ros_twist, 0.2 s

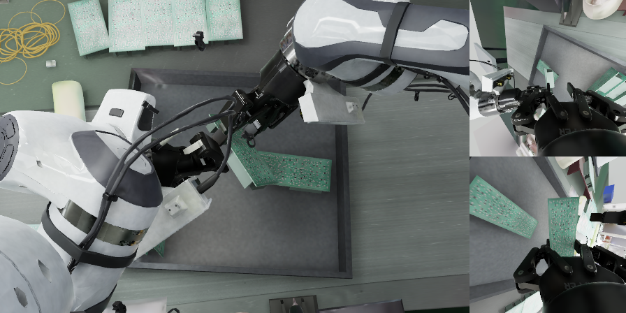R 583 -17 111, -26 64 -72, -29 66 69, 59. L 502 28 164, 19 -58 -80, -23 76 -61, 48. Camera 148 37 959, 43 -6 -90, -13 -99 0

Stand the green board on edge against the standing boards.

right_twist: {linear: {x: -0.042, y: 0.039, z: 0.007}, angular: {x: 0.22, y: 0.20, z: -0.22}}
right_gripper: {position: 0.019}
left_twist: {linear: {x: 0.016, y: -0.045, z: -0.026}, angular: {x: -0.34, y: -0.07, z: 0.17}}
left_gripper: {position: 0.048}
